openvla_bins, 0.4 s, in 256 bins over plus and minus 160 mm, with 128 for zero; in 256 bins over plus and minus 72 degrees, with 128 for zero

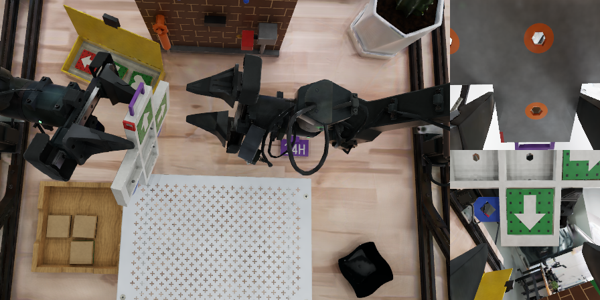R -48 -71 530, -99 -12 -5, 10 -47 -87, 75. L -118 -38 450, 97 20 -14, 24 -83 49, 61. Camera 742, 0 -14 -99

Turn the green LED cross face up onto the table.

115 127 129 128 126 127 243 128 128 128 128 128 128 65
